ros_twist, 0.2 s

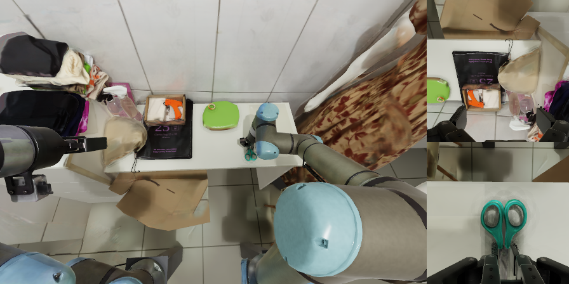R 537 -202 30, 0 0 -100, 0 100 0, 18. L 381 327 443, 50 -1 -87, 0 100 -2, 88. Camera 175 33 850, 44 -5 -90, -5 -100 3

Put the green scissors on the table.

right_twist: {linear: {x: 0.003, y: 0.000, z: -0.012}, angular: {x: 0.00, y: 0.00, z: 0.00}}
right_gripper: {position: 0.000}
left_twist: {linear: {x: 0.000, y: 0.000, z: 0.000}, angular: {x: 0.00, y: 0.00, z: 0.00}}
left_gripper: {position: 0.088}
